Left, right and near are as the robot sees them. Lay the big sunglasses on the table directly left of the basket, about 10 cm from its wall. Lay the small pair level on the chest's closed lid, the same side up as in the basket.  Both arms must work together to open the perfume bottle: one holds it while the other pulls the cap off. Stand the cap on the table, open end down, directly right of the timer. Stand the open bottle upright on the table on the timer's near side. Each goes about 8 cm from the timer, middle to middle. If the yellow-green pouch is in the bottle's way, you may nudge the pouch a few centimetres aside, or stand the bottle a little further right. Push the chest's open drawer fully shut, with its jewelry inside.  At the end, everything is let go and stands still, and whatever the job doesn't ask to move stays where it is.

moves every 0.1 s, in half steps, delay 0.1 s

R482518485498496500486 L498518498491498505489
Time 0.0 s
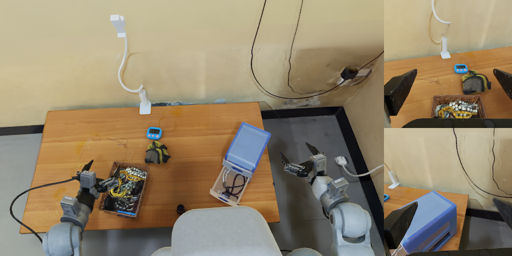C560 R589729365469527591595499532101e612739210 L425735353519531593598499481101e425741198

R465538467496492497486 L495536493482496509489
R455548458494490499490e507452448 L499540492480498511492e444458494
R455546458494490499484e515444452 L499542492478498510488e422434492
R455548458492490497486 L500548490476498510490
R454546460492492497490 L502546490478498510492
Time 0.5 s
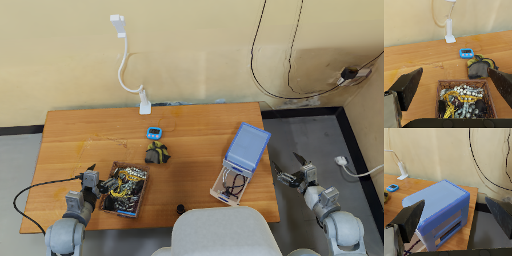C560 R580738357463530588592498539081e612732202 L423744351512547588599503485086e414732199

R452544459494490499484 L500548490478498510487e410402515
R452546459494490499486 L500548488476498510489e410400527
R456546460494490499490e499466473 L498548487476498512493
R455544458494490499483e500466476 L498544489478498512488
R455548458494490497485 L500546490478498510489
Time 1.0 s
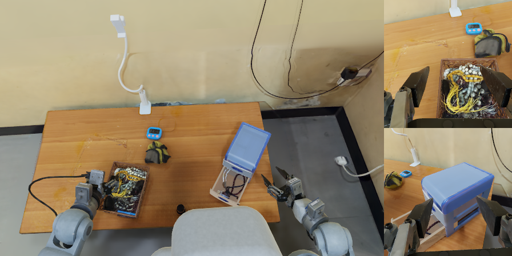C560 R569749347457535583589498546060e611724194 L422755349504564577599509487070e394711205

R454546460494492499490 L498546489478498510492e443426561
R454544460494492499484 L493548491478498510487e449430568
R457544458494490499486 L493546491478498512489
R457544458494490499490 L492546490478498510492
R459548458494492499484 L493544493478498510488
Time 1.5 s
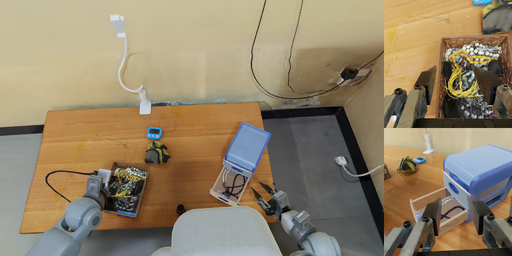C560 R558760337451539578584498554036e610719190 L422766347496578563598515487051e381695221

R456548460494492499485 L491544492478496512489e468424600
R458548460492492499490 L493542495480496513492e476422603
R458546460494492499485 L495526495487498506500
R457548458494490499487 L494508499
R459548458492492499491 L496500501
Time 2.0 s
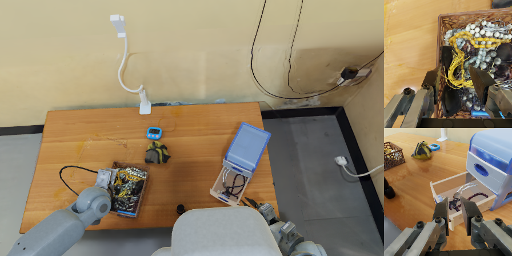C560 R547771327446544572580499561014e610716188 L421775345489586550597520486040e376682240

R458552474494494499490
R455552488496494499492
R460548495
R469538505
R478532512
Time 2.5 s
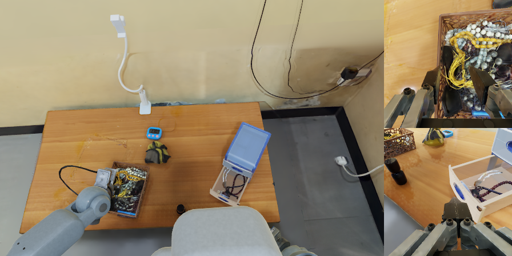C560 R537783322443547568576500565000e609720191 L420775346489586549597520486040e376682240

R483526515
R486522512
R488518510
R492514509
R493514507
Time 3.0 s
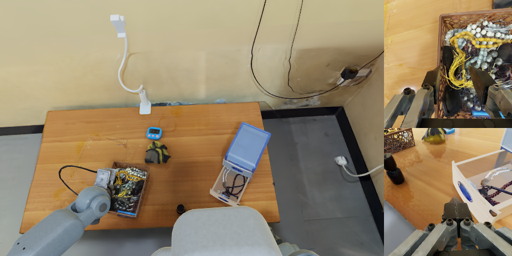C560 R533788325443547567576500565000e607727194 L420775346489586549597520487040e376682240

R493514507
R493514507
R493512507
R497508504
R500504500
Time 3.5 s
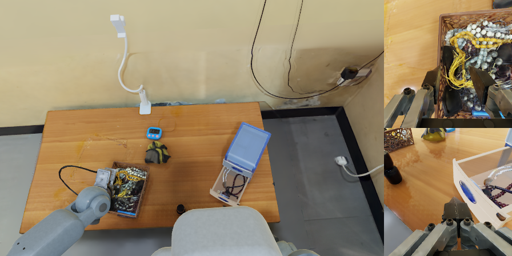C560 R531791327443547568576500565000e606730195 L420775346489586549597520487040e376682240

hold
hold
L498520502
L497538504
L494550501
L494550501
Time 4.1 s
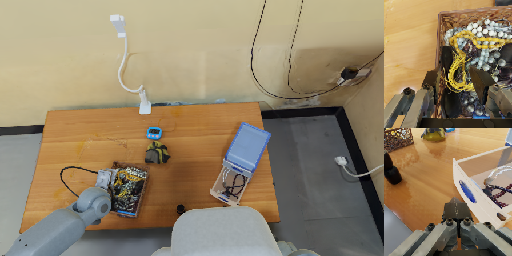C560 R531791327443547568576500564000e606730196 L420779347489586550597520487040e375680244

L492542501
L489534502
L491528505
L491526503
L496526501
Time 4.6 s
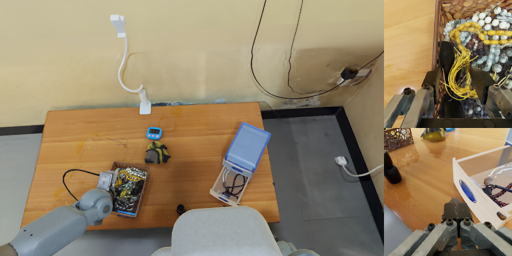C560 R531791327443547568576500564000e606730195 L418788348489586550597520487040e375676252

L498526500
L498528500
L496530499
L494522497
L494514497
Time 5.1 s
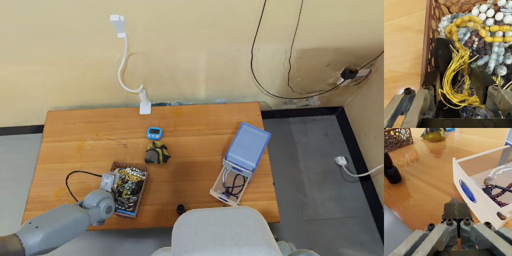C560 R531791327443547568576500564000e606730195 L419794349490586550597519487039e376675259

L494508497500500502494
L496504499500500502494
L498502500500500502488
L500502500500500500488
L500502498500500500488
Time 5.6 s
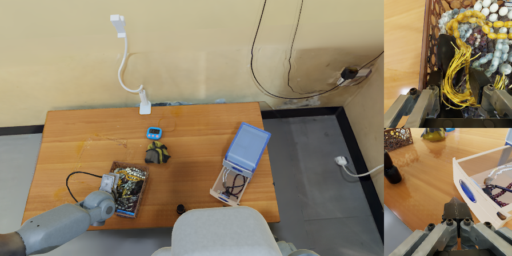C560 R531791327443547568576500564000e606730195 L418795348489586549597520487029e376674260

L500500498500500500488
L500500498500500500488
L500500500500500500488
L502500500500500500494
L502500500500500500494
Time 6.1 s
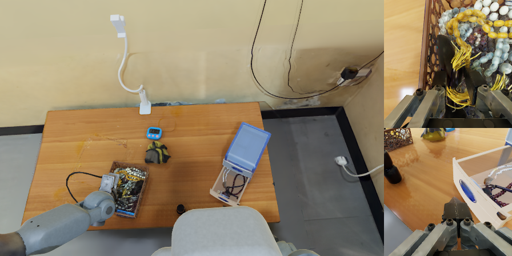C560 R531791327443547568576500564000e606730195 L418795348489586549597520487022e376675259

L502486500500500500494
L502472498500500500504
L504456503
L505450505
L505438507
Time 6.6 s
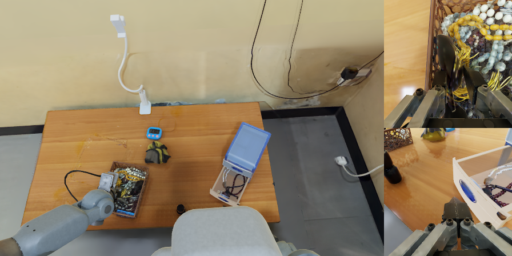C560 R531791327443547568576500564000e606730195 L418790347488587549597521487023e376676254

L505430505
L507424507
L507426507
L505452509
L503480509
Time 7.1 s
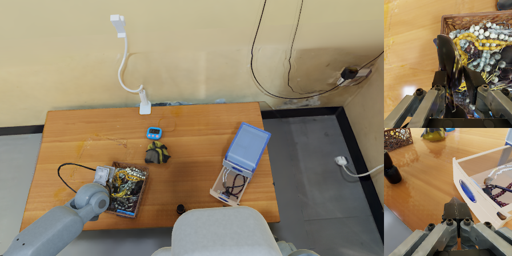C560 R531791327443547568576500564000e606730195 L419774347489587549597520487023e375681242

L500496502
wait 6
L473496505499504496500
L445494513499508494500
L418496516497506493500
L417500512495508491500
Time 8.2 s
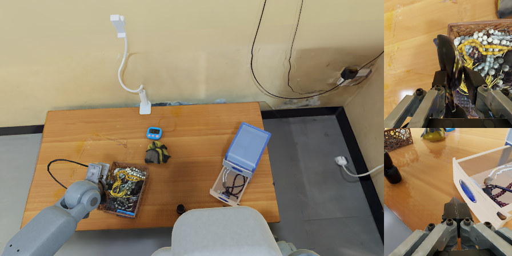C560 R531791327443547568576500564000e606730195 L415772350493586550597517483023e376682236

L407506512493510491500e504468478
L398514513493508493500e502484488
L409524510495504493500
L427530512497506491500
L431540512495506491500
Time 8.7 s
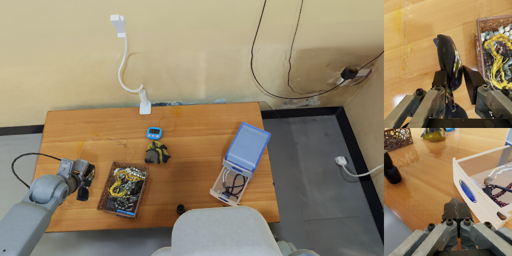C560 R531791327443547568576500564000e606730195 L397774353506588548596508474023e376677234

L433546511495506493500
L446552507497504495500
L459558501496502497500
L480568499
L490572498
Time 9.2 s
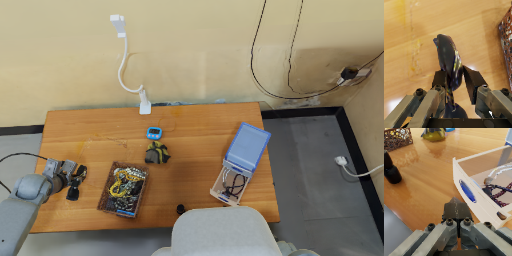C560 R531791327443547568576500564000e606730195 L385785356513588546595503469023e376680239

L497558493
L497542493
L496526497
L500516498
L498508498500500500530
